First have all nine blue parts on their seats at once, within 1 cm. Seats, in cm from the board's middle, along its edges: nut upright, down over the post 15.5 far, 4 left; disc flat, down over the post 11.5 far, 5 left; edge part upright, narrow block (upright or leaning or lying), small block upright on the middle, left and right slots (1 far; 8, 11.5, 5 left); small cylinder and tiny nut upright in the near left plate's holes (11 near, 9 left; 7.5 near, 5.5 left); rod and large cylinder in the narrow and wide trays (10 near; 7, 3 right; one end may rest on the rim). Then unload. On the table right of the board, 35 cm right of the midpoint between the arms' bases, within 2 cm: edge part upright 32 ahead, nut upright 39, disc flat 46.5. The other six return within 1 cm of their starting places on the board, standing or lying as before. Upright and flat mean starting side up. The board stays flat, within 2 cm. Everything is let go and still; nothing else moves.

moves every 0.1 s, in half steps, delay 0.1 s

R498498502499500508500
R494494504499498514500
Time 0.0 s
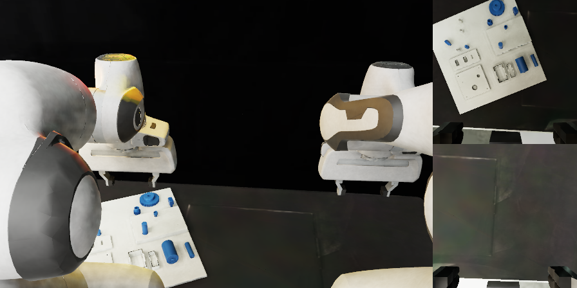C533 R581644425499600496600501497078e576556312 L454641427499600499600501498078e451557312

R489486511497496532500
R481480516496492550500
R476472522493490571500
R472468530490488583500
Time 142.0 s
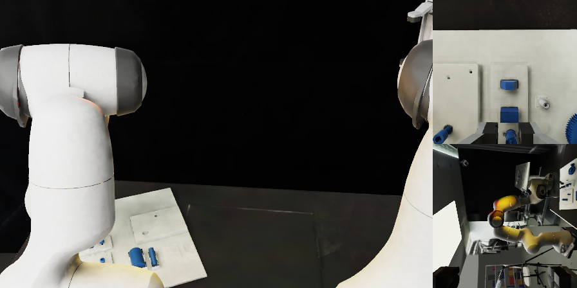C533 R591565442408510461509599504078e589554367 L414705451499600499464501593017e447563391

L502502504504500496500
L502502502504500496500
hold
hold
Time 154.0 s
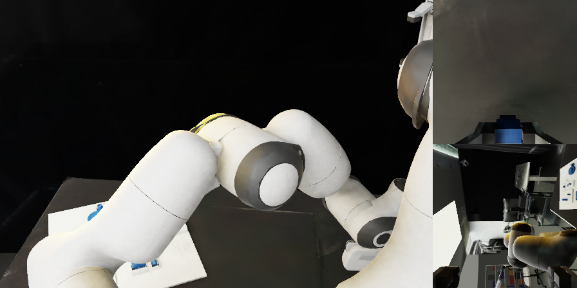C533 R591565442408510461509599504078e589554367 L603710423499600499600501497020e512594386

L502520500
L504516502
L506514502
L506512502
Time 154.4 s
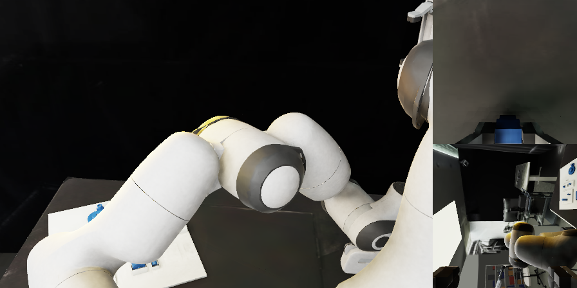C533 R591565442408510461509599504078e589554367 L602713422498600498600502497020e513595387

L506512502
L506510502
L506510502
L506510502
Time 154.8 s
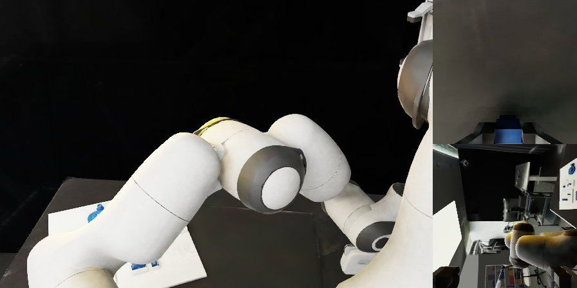C533 R591565442408510461509599504078e589554367 L602714422498600498600502497020e513596387

L506510502
L504510502
L504510502
L504510502
L502510500
L500510498
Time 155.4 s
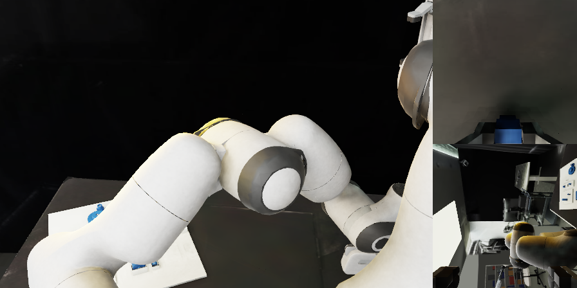C533 R591565442408510461509599504078e589554367 L603714423499600499600501497020e513596387

L500510498
L498510498
L498510498
L498508498
L498510498
L498508498
L498510498
L498512498
L498512498
L498514498
L498514498
L498514498
L498514498
L498514498
L498514498
L498514498
L498514498
L498514498
L498514498
L498514498
L498514498
L498514498
L498514498
L498508498498498500516
L498502498498498500516
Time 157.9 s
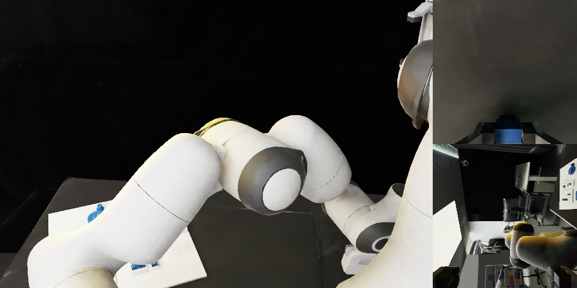C533 R591565442408510461509599504078e589554367 L603714423500600499600500497021e513596387

L498502498498498500514
L500494500
L502478500
L502466502
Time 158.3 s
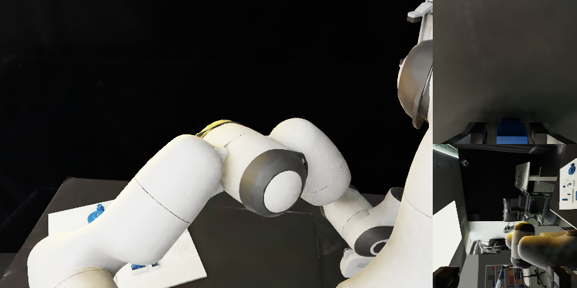C533 R591565442408510461509599504078e589554367 L603716422499600499600501497036e514597387

L502456500
L498448498
L495448518
L495450539
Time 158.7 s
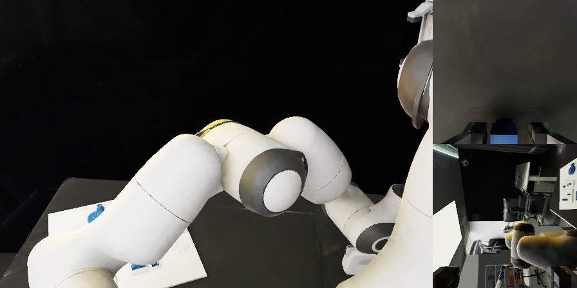C533 R591565442408510461509599504078e589554367 L604714424501600500600499498036e513597387

L486450581
L479448616496496504500
L453446646496492504500
L432450660494490504500
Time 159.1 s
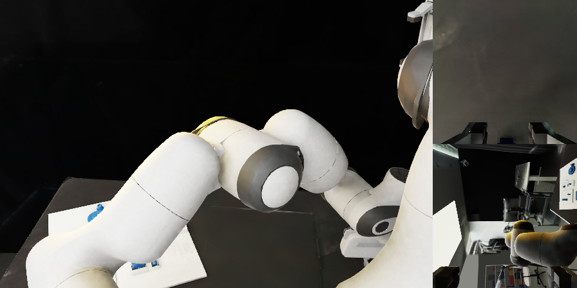C533 R591565442408510461509599504078e589554367 L603708435500600501600500498036e511596389

L399454644494488504500
L373458626494486504500
L347462592494484506500
L326456562495482508500
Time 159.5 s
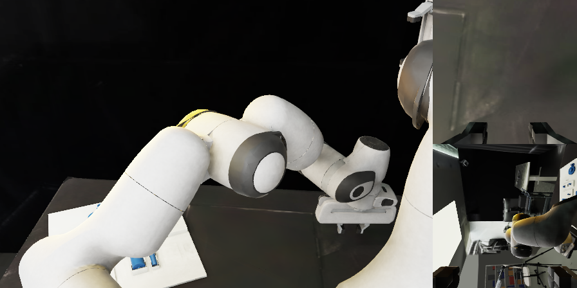C533 R591565442408510461509599504078e589554367 L589703460498600502600502505036e505596396

L308452529493480509500
L298450506495478508500
L290452486497478508500
L287458472497478508500
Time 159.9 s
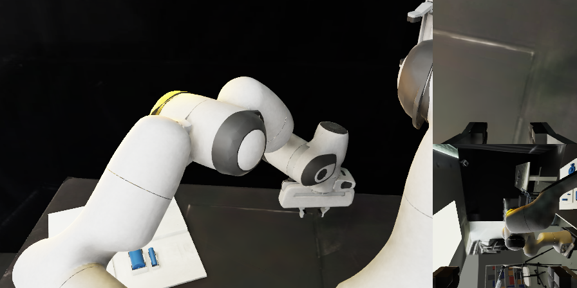C533 R591565442408510461509599504078e589554367 L564701471493600500599507515036e495588399

L286464457496478506500
L287468448496478506500
L291472438498480504500
L292474432498480504500
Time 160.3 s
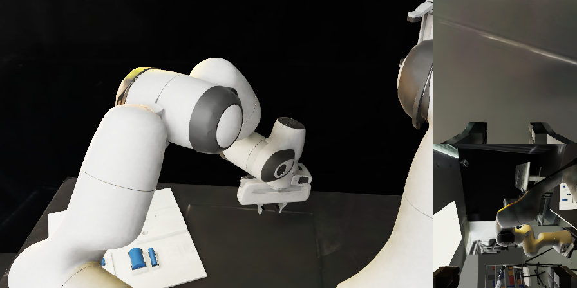C533 R591565442408510461509599504078e589554367 L534699471488599499596512526036e485576396

L295478424498482504500
L297482420498484504500
L301486413500488504500
L304490409500490504500
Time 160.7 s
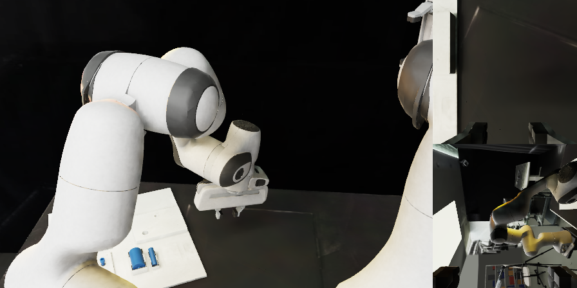C533 R591565442408510461509599504078e589554367 L504699465485599497592515536036e475567391

L312494402500494502500
L320498400500496502500
L342498402
L362500404
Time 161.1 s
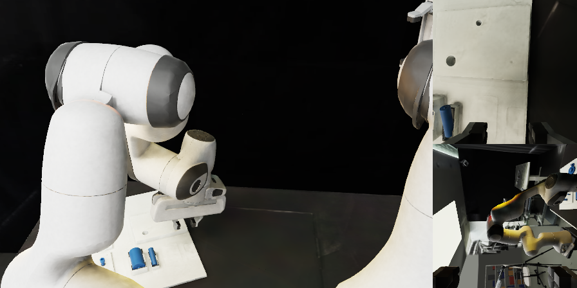C533 R591565442408510461509599504078e589554367 L476701456483599496590517540036e466562387

L397498416
L424496428
L458502445
L481508459
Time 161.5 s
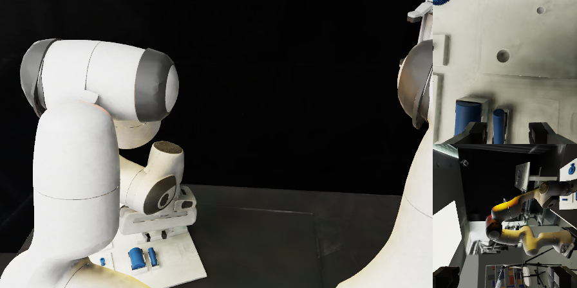C533 R591565442408510461509599504078e589554367 L459704447483598496590517541036e460560385

L496510470
L500512474
L498510478
L498508478
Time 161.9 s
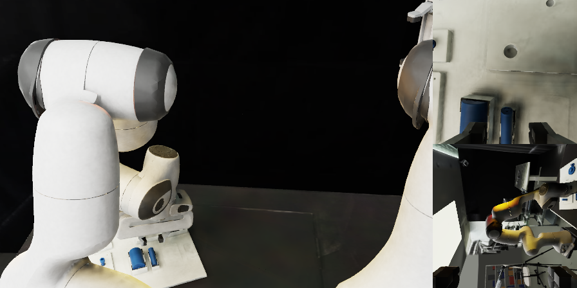C533 R591565442408510461509599504078e589554367 L458705446484599497590516541036e460560385

L498506478
L498504480
L498502480
L498502480
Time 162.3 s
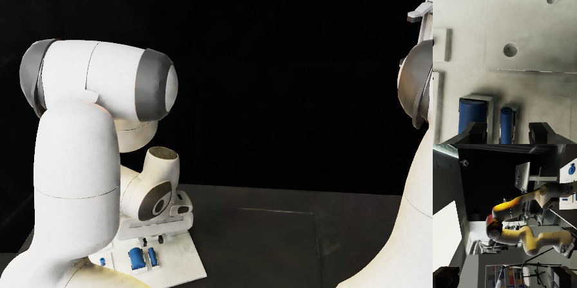C533 R591565442408510461509599504078e589554367 L458706445484599497590516540036e460560386

L497502482
L497500486
L499498492
L502496496
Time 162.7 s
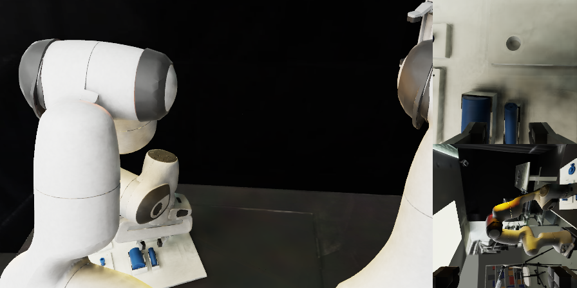C533 R591565442408510461509599504078e589554367 L457707443483599496591517539036e460560386

L506494500
L506494500
L504494500
L502494500
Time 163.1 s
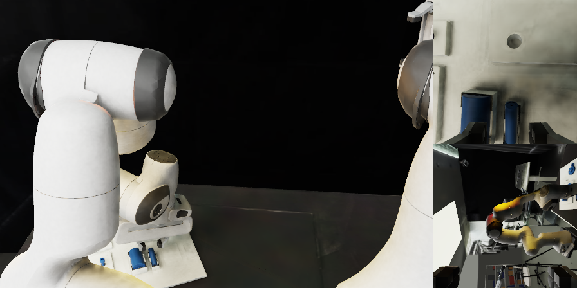C533 R591565442408510461509599504078e589554367 L457707443484599496590516540036e459560386

L500494500
L498494500
L498496498
hold
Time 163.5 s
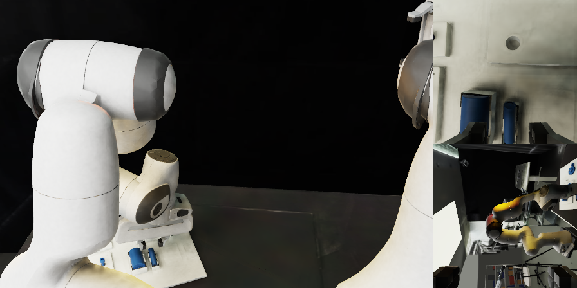C533 R591565442408510461509599504078e589554367 L458706443484599497590516540036e459560385

hold
hold
hold
hold
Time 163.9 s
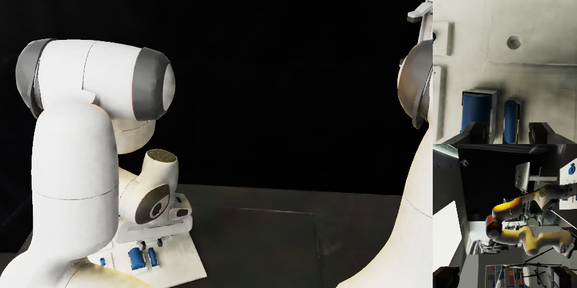C533 R591565442408510461509599504078e589554367 L457706443484599497590516540036e459560385

hold
L500510500498500500492
L500518500500500500492
L500528500500500500492
L500536502
L500542504
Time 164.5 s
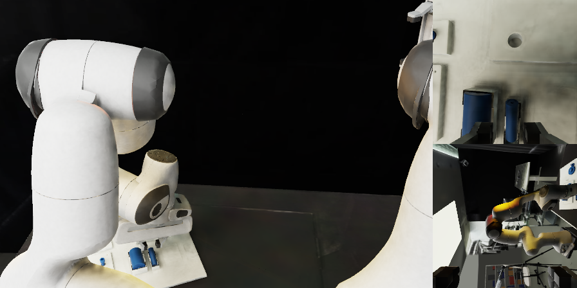C533 R591565442408510461509599504078e589554367 L457706442484599496590516540021e459560385

L500546506502498500505
L501544508
L499540510
L499532512
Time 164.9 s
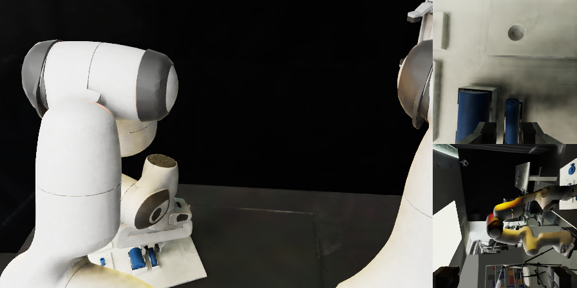C533 R591565442408510461509599504078e589554367 L457709441484599496590516540020e460561387

L499526514
L499522516
L499520516
L499520514
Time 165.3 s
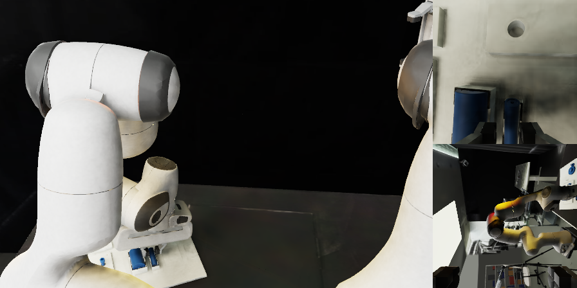C533 R591565442408510461509599504078e589554367 L458711441484599496590516540020e460562389

L497516510
L498510506
L500504504
hold
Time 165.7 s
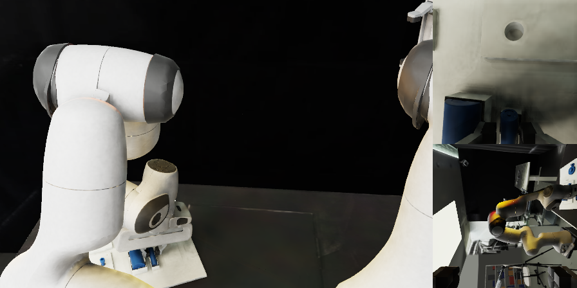C533 R591565442408510461509599504078e589554367 L457713443484599497590516541020e461564392

hold
hold
hold
hold
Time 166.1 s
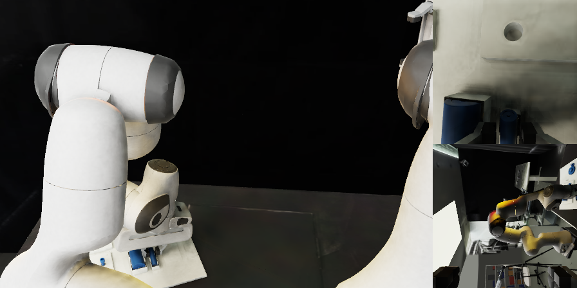C533 R591565442408510461509599504078e589554367 L457713443484599497590516541021e462564392

L500498498500500498492
L500498498500500498492
L500500500500500500488
L500500500500500500490
L500500500500500500495
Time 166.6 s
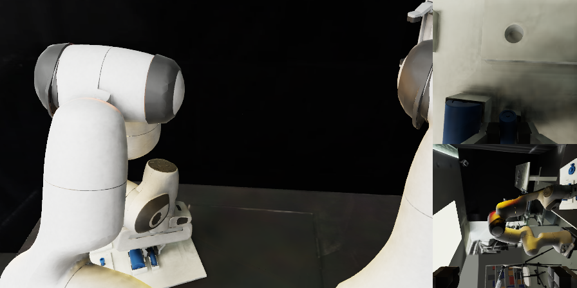C533 R591565442408510461509599504078e589554367 L457713443484599497590516541013e462564392

L500500500500500500495
L500500498500500500495
hold
hold
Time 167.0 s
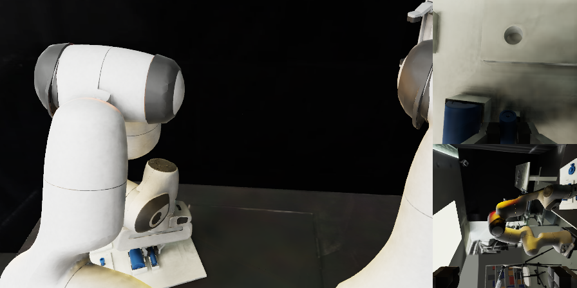C533 R591565442408510461509599504078e589554367 L457713443484599497590516541013e462564392

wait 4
L502496494
L503494492498500498490
L503486492
L503478492
L503468492
L502458494
L504458494
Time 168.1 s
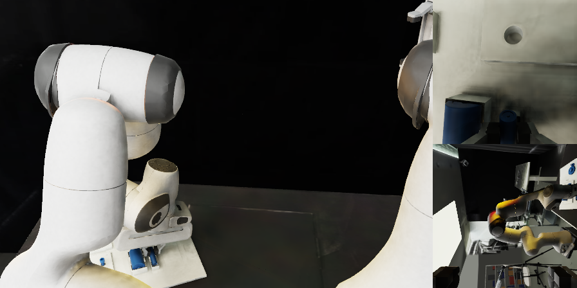C533 R591565442408510461509599504078e589554367 L457712443483599497590516541013e462564391

L503462492
L503470490
L503476488
L503480486
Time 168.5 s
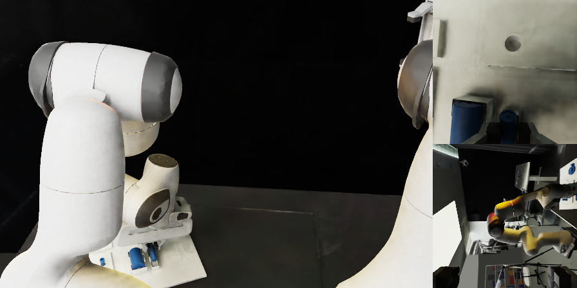C533 R591565442408510461509599504078e589554367 L457710444483599497590516541013e461562389

L503482486
L503482488
L499484490
L498490494
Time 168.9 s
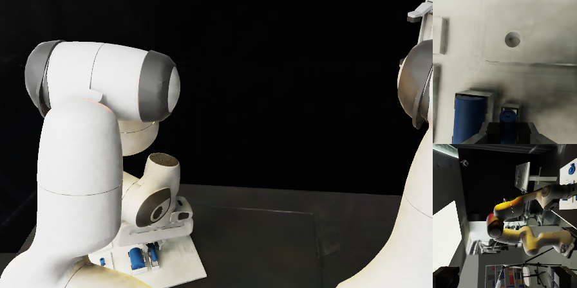C533 R591565442408510461509599504078e589554367 L458708443483599496590517541013e460561388

L496496498
hold
L500506502
L502506502
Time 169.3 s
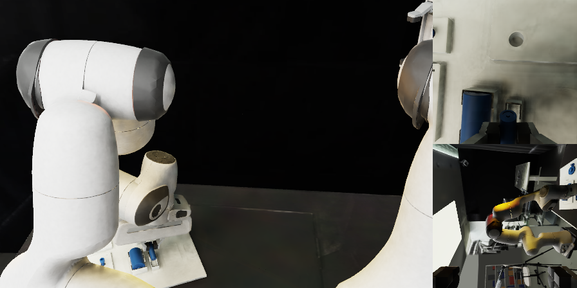C533 R591565442408510461509599504078e589554367 L457707442485599496590516541013e459560386

L502506502
L500506502
L500506502
L500506502
L500506502
L500506502
L519502509496500494490
L535498517491500489490
L567500531482502477490
L588500543475504468490
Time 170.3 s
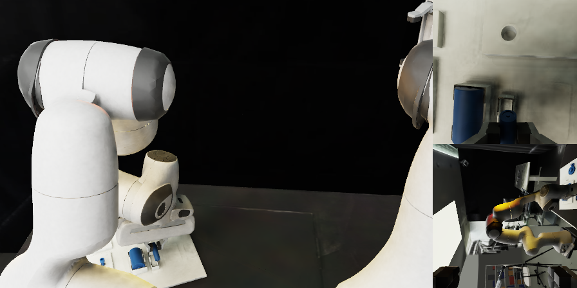C533 R591565442408510461509599504078e589554367 L461707442489599493590513541013e459560386

L596508551473504466490
L595518555475504466490
L574530548482502475490
L557536542489502485490
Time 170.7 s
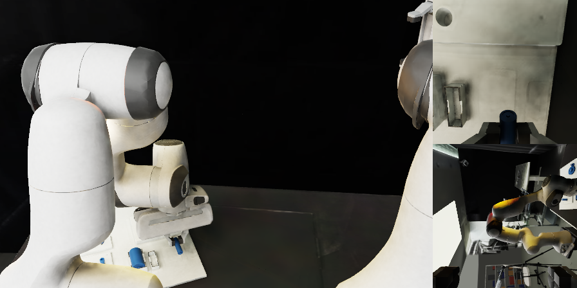C533 R591565442408510461509599504078e589554367 L476706447505598480592503538013e458563390

L530536530493500492490
L514528521
L501522516
L497516514
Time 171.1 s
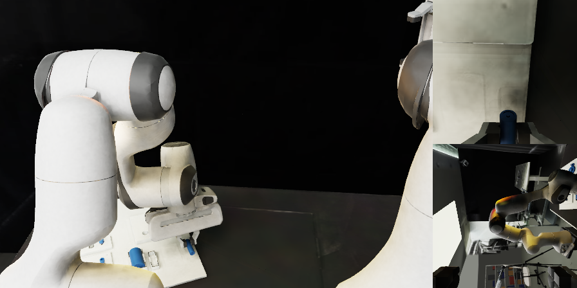C533 R591565442408510461509599504078e589554367 L482711450510597476593500538013e458567396

L495514512
L495514512
L495514514
L495516514
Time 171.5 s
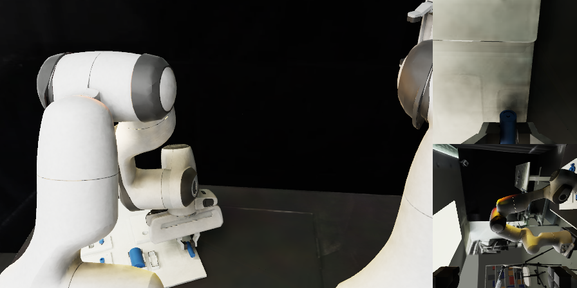C533 R591565442408510461509599504078e589554367 L482713449510596475593500538013e458568398

L495516516
L495516516
L493514517
L493512517
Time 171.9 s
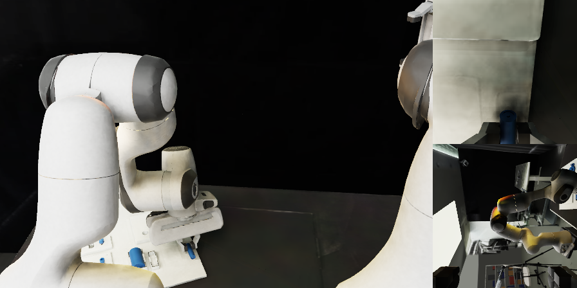C533 R591565442408510461509599504078e589554367 L482715449510596475593500538013e458569399

L493510517
L493510517
L493510517
L493510517
L493510517
L493510517
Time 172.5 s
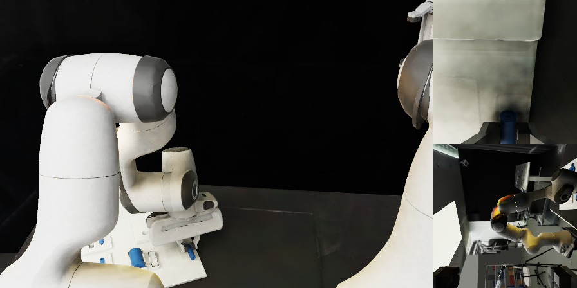C533 R591565442408510461509599504078e589554367 L482715449510596475593500538013e458570400

L493510513
L495508508
L496508504
L496508502
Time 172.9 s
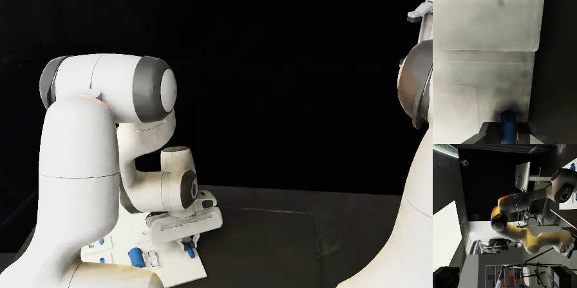C533 R591565442408510461509599504078e589554367 L482715451511597476592499538013e458570400

L496508502
L496508502
L496508502
L496508502
L496508502
L498508502
L498508502
L498508500
L498508500500502500533
L498508500500502500533
L498508500500502502528
L498500500500500502506
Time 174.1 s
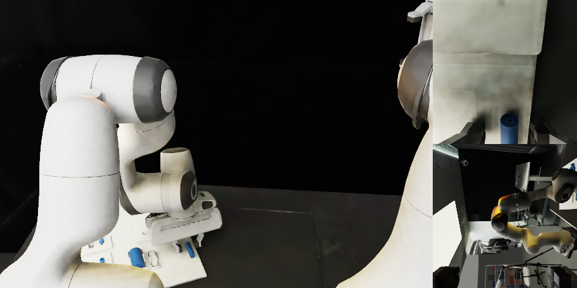C533 R591565442408510461509599504078e589554367 L482716451511597477593499538043e458571401

L496500500
L496500500
L496500500
L496496500
L496494500
L496474500
L496454500
L488432497
L479412492502500504500
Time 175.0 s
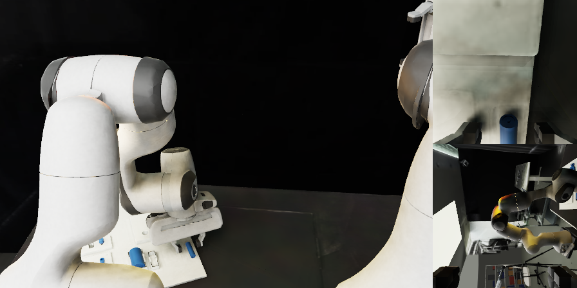C533 R591565442408510461509599504078e589554367 L482716452511597477593499538046e458570400

L448392474509502507500
L418380454517502511500
L380394427525504514500
L352412409533504517500
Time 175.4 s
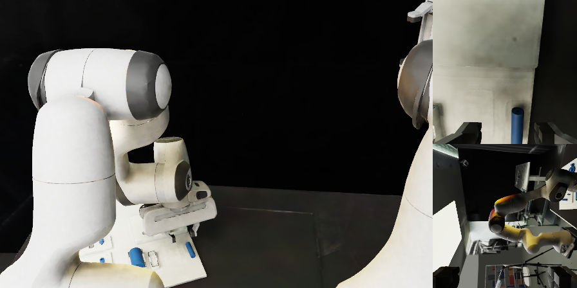C533 R591565442408510461509599504078e589554367 L476707453510598482592498538046e456565394

L354446405531504518500
L368474406527504514500
L408496423517504509500
L439510443510504505500
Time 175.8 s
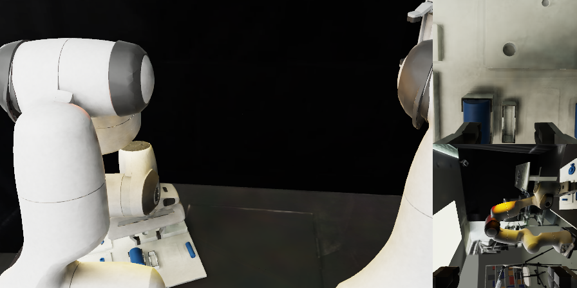C533 R591565442408510461509599504078e589554367 L454703444502600497593499537046e452558383

L473504462504504504500
L492498479
L501492486
L503490490
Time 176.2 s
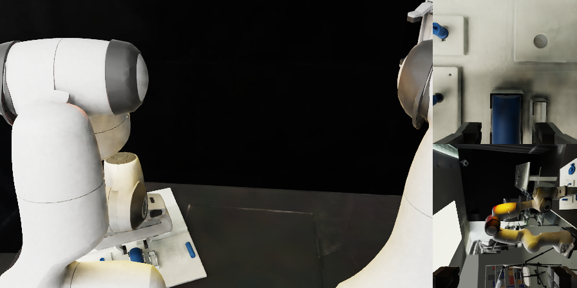C533 R591565442408510461509599504078e589554367 L448705439501600499593499537046e450558382

L503488490
L503488490
L503488490
L501488490
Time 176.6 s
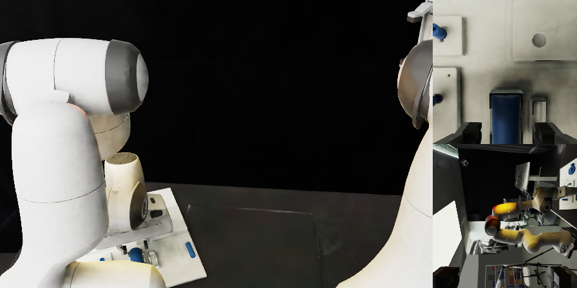C533 R591565442408510461509599504078e589554367 L448705439501600499594499535046e450558382

L501488490
L504488494
L504488496
L506492498
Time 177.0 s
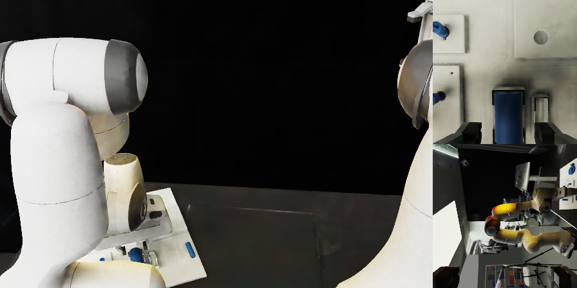C533 R591565442408510461509599504078e589554367 L448704438501600500594500535046e450558381

L504496500
hold
hold
L498504500
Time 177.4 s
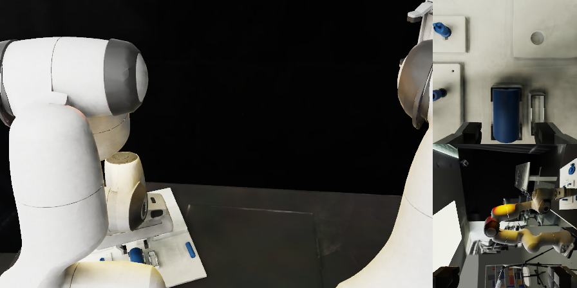C533 R591565442408510461509599504078e589554367 L448703438500600500594499535046e450557380

L498504500
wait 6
L500514502
L500524502
L500534502
L500542504
L501544508
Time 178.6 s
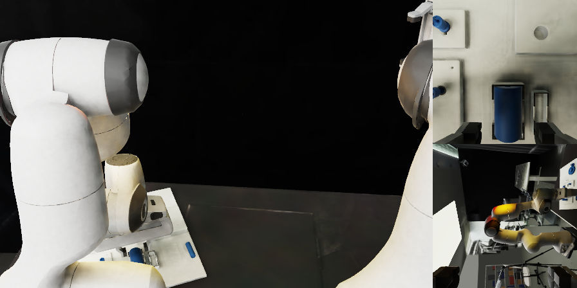C533 R591565442408510461509599504078e589554367 L448705436500600499594500535046e450558381

L499542512
L499534514
L499528516
L499522516504502500500
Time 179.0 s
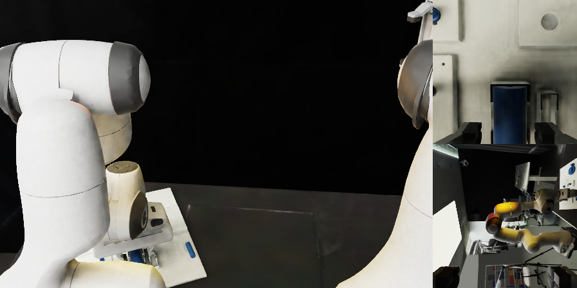C533 R591565442408510461509599504078e589554367 L448710436500600498594500535046e450560386

L501518516
L499514514
L499510514
L499508514
